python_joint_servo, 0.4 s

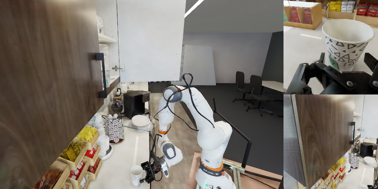R joints -23 42 14 -150 130 112 -17, 420 147 52, 67 66 -35, 70 -71 0, 88. Camera 38 789 879, 46 -84 -29, -88 -48 0
arm.servo_j([-0.401, 0.732, 0.247, -2.614, 2.269, 1.955, -0.293])
arm.gripper.move(0.088)

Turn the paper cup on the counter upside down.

arm.servo_j([-0.378, 0.781, 0.254, -2.564, 2.285, 1.967, -0.296])
